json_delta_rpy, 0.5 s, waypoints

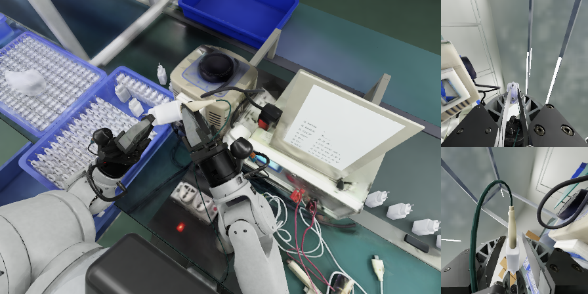R 313 186 370, 42 82 38, 60 6 -80, 38. L 264 251 338, 75 -34 56, -62 -6 79, 14. Camera 120 -14 763, 36 23 -91, 54 -84 0

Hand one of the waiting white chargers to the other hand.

{"right": {"position": {"x": -4.1, "y": 6.7, "z": -2.4}, "rotation": {"roll": 0.2, "pitch": -0.2, "yaw": -0.5}, "grip": 0.47}, "left": {"position": {"x": 0.0, "y": 0.2, "z": -0.3}, "grip": 0.00}}
